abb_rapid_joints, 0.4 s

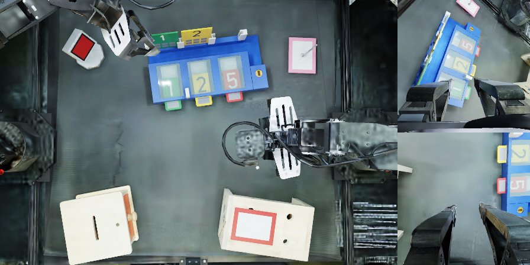R joints -4 -19 30 0 58 -10, 19 -142 193, 3 35 -94, 99 12 7, 29. L joints 45 -1 15 -42 54 30, 215 87 210, -11 -67 -73, -81 -36 46, 28. Camera -1 1 853, 5 -2 -100, 0 -100 2
T_ROB_R: MoveAbsJ [-3.6,-19.2,29.6,-0.5,58.1,-9.9], vmax, fine, tool0;
T_ROB_R: g_MoveTo 29.3;
T_ROB_L: MoveAbsJ [44.9,-1.3,14.8,-41.5,54.5,29.7], vmax, fine, tool0;
T_ROB_L: g_MoveTo 28.1;

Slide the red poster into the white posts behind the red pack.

T_ROB_R: MoveAbsJ [9.1,-18.1,28.3,-5.3,64.7,8.0], vmax, fine, tool0;
T_ROB_R: g_MoveTo 29.9;
T_ROB_L: MoveAbsJ [44.7,-2.2,11.8,-42.9,59.2,19.2], vmax, fine, tool0;
T_ROB_L: g_MoveTo 28.4;
